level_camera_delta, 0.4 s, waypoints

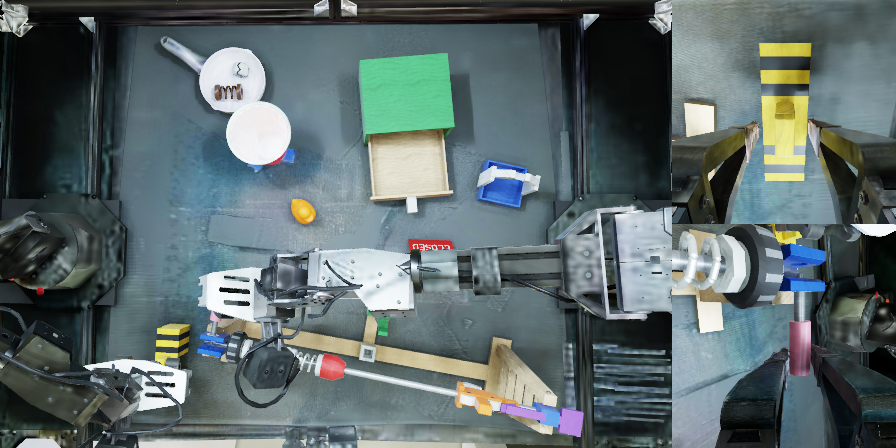R -176 670 -61, -68 70 -22, -73 -67 12, 15. L -296 770 -177, 0 100 -10, -100 1 5, 36. Camera 846, -2 100 7, 100 2 0

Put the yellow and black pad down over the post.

R500500498500500500485 L500500500500500500464
